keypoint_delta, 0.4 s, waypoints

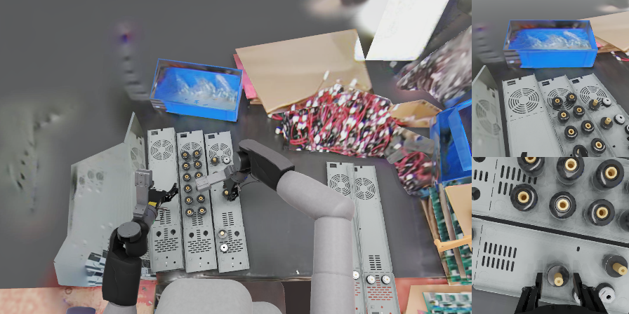R -53 1205 402, -25 97 -8, -29 0 96, 41. L -263 1088 388, 12 60 79, 99 -1 -15, 70. Camera 1245, -2 91 41, 100 2 0

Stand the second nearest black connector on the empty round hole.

R500514500500500496499500505
